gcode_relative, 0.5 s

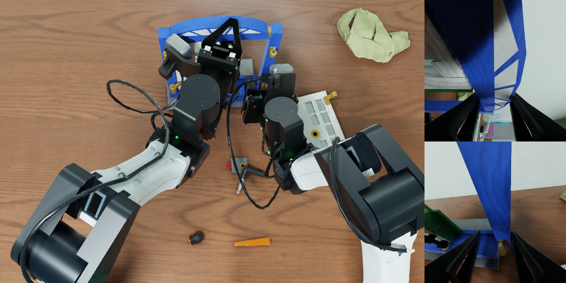R 472 -63 73, 93 18 -31, 13 -97 -19, 48. L 471 4 250, 95 -30 1, -1 -1 100, 43. Camera 34 36 901, 34 0 -94, 0 -100 0

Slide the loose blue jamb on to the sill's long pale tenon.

T1 G91 G1 X-6.4 Y6.0 Z51.2 A1.1 B-7.5 C-0.3 S48.4
T2 G91 G1 X0.2 Y0.2 Z0.5 A-0.1 B0.1 C0.2 S0.0
